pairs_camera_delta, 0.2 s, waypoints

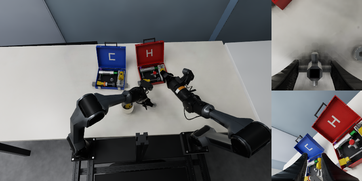R 146 -84 838, -45 -63 63, 53 38 76, 23. L 37 63 990, 14 25 96, 84 49 -25, 52. Camera 922, 0 -47 -88

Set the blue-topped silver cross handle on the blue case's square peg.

R: position x=+0 y=+0 z=+0 grip=-1 | L: position x=-2 y=-12 z=-20 rotation rx=-0.6 ry=+0.6 rz=-1.5 grip=-16
